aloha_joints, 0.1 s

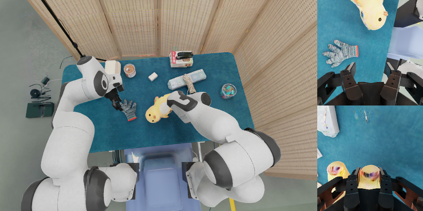R joints 52 1 -31 -153 67 163 -21, 431 -100 119, 22 36 -91, -88 -33 -34, 35. L joints 1 -16 4 -136 -13 103 35, 383 228 291, -26 -25 -93, -90 -28 33, 60. Camera 75 20 1170, 32 -1 -95, -2 -100 0
[0.020, -0.279, 0.062, -2.370, -0.224, 1.799, 0.610, 0.70, 0.902, 0.010, -0.542, -2.665, 1.172, 2.853, -0.366, 0.41]

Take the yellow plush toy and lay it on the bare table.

[0.035, -0.088, 0.098, -2.219, -0.360, 1.694, 0.542, 0.70, 0.887, -0.099, -0.544, -2.683, 0.839, 2.819, -0.119, 0.00]
